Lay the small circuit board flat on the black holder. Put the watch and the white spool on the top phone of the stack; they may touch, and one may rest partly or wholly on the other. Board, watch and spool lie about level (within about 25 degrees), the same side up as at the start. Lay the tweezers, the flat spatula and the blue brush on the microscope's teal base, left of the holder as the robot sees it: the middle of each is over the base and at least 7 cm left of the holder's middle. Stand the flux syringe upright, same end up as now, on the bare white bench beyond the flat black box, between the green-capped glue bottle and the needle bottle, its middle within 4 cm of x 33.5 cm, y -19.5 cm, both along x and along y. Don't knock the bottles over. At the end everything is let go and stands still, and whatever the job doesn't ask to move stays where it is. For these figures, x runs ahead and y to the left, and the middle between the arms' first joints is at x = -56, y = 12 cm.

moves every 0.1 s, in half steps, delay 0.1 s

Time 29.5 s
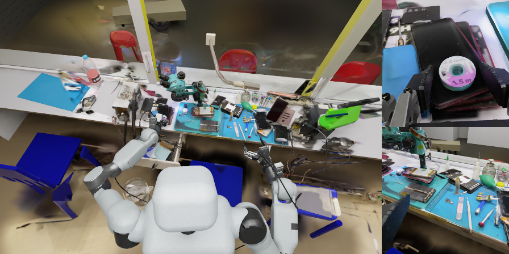C558 R580750388474525593596498528101e592762231 L452800463515556582598501481053e391744327

hold
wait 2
L502482498
L504464496
L528454504504504498505
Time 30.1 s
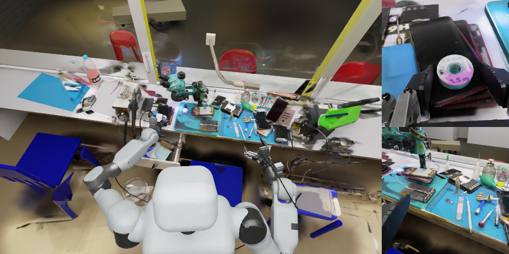C558 R580750388474525593596498528101e592762231 L453799463515557581598501481053e391744327

L549456510506510498505
L567474513506514498500
L569488517506516500500
L563500515504516500500
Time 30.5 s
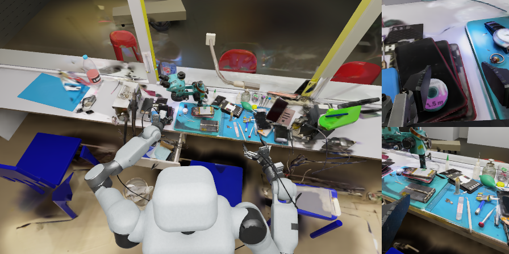C558 R580750388474525593596498528101e592762231 L463793465522554581597500474057e392743330

L553500516504514498500
L545498517504512498500
L541498515504510500500
L535498511504508500500
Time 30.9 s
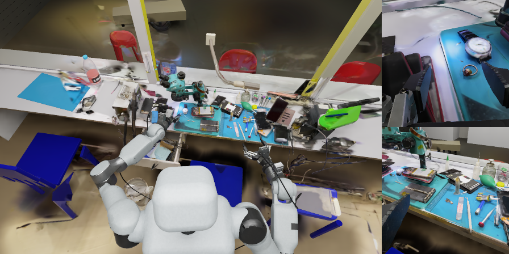C558 R580750388474525593596498528101e592762231 L474793467530552580593500464057e397743334

L531498510504508500500
L517498507
L515498507
L517498507
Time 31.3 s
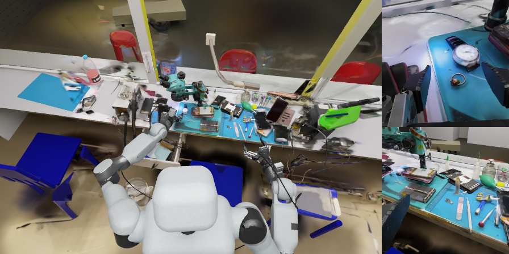C558 R580750388474525593596498528101e592762231 L480793469534550579592500461057e400743336

L516498505502502500500
L510498505
L510498505
L512496505
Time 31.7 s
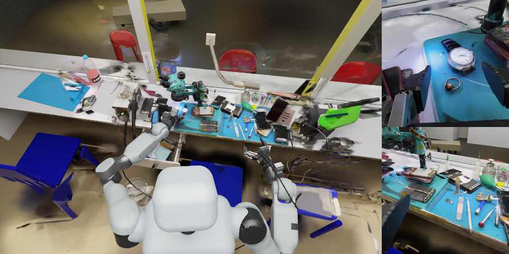C558 R580750388474525593596498528101e592762231 L483793470535550579592500460057e402743338

L510496505
L510498505
L508498503
hold
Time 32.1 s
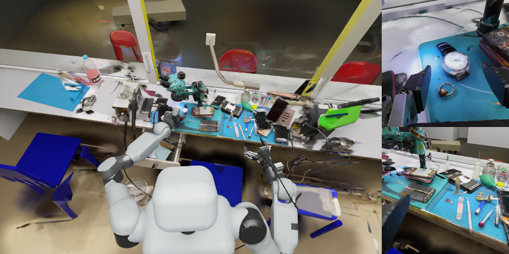C558 R580750388474525593596498528101e592762231 L485793470535550579592500460057e404744339

L496500502
hold
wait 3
L505510510
L510520521
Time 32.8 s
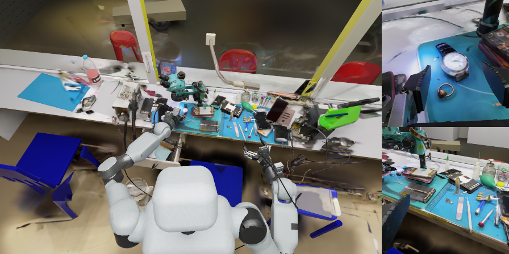C558 R580750388474525593596498528101e592762231 L485793471535550580592501460057e405744339

L514526525
L512526527
L510524525498500502500
L510520521
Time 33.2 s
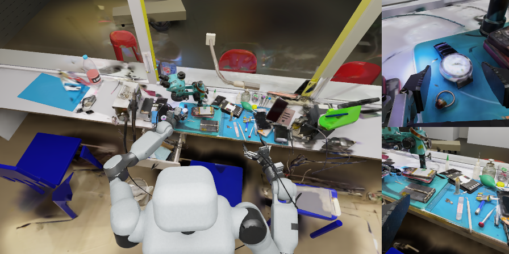C558 R580750388474525593596498528101e592762231 L488798476535550579592501460057e410744342

L507514517
L505514516
L505512514
L505508510
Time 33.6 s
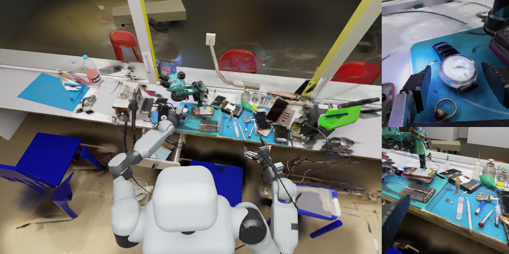C558 R580750388474525593596498528101e592762231 L489801479534551579592501460057e415744344

L502504506500500498470
L502500502500500498470
L504500500500500500479
L504500500500502500484
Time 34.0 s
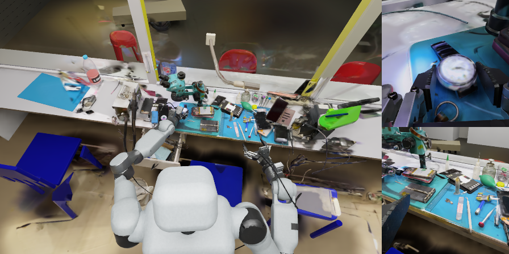C558 R580750388474525593596498528101e592762231 L489802480534551579592501460045e416744345

L504498500500502500484
L502498500500500500484
L502484500
L502470500
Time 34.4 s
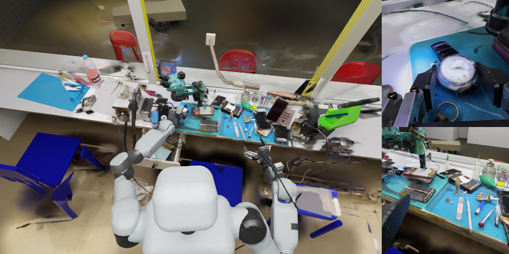C558 R580750388474525593596498528101e592762231 L490801480534551579591501460045e415744345

L495460486
L488462473
L494478478
L503494490
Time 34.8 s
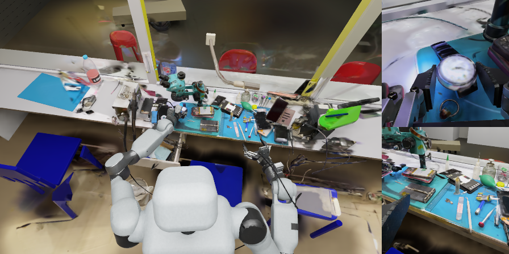C558 R580750388474525593596498528101e592762231 L488795477534551579592502460045e411743344

L504500498
hold
hold
L486498499
L470494500
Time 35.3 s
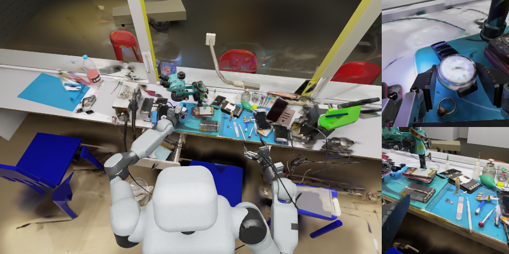C558 R580750388474525593596498528101e592762231 L488795476534551579591501459045e410743343

L446492502
L438490503
L434490505
L436490505502500498490
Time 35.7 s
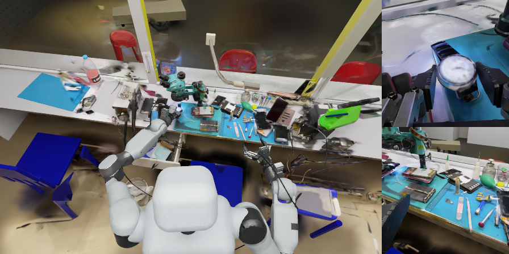C558 R580750388474525593596498528101e592762231 L477795476534551579591501460045e404742340

L438490505e472502480
L436494505e476502480
L444500504
L448502504
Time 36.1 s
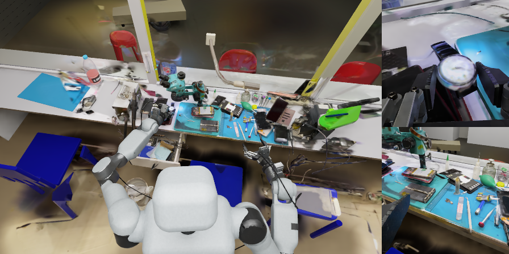C558 R580750388474525593596498528101e592762231 L464793477535550579591500459045e398741337

L456502503
L458504503
L464506503
L468510502
